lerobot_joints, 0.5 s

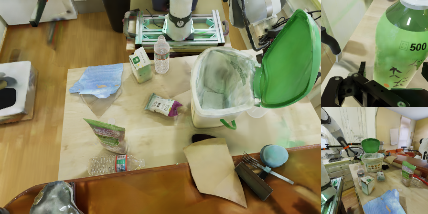R joints 24 4 23 -143 -136 151 -29, 416 386 83, 77 33 -54, 39 -92 0, 89. Camera 923 -102 779, -46 0 -89, 1 100 -1
{"j1.pos": 24.1, "j2.pos": 3.5, "j3.pos": 22.5, "j4.pos": -143.3, "j5.pos": -135.8, "j6.pos": 150.6, "j7.pos": -28.7, "grip.pos": 100}

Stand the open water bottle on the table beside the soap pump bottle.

{"j1.pos": 23.6, "j2.pos": -15.0, "j3.pos": 23.4, "j4.pos": -154.9, "j5.pos": -109.0, "j6.pos": 159.2, "j7.pos": -45.3, "grip.pos": 100}
